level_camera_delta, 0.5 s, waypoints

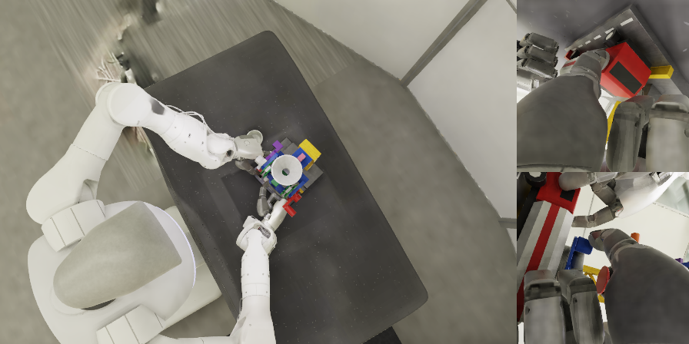R 38 1236 164, -25 19 95, -93 -33 -18, 14, tips -45 -87 192, -42 -107 192, -23 -77 97, -4 -81 91, 15 -88 82. L 9 1274 224, 32 89 -33, 72 0 69, 48, tips -48 70 199, -47 129 199, -21 75 100, -1 76 94, 18 83 84. Camera 1322, 0 99 16, 100 0 0

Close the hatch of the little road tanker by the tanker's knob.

R502499503500500500494t500501500i500499500 L500500501500500500493t500500500i500500500r500500500
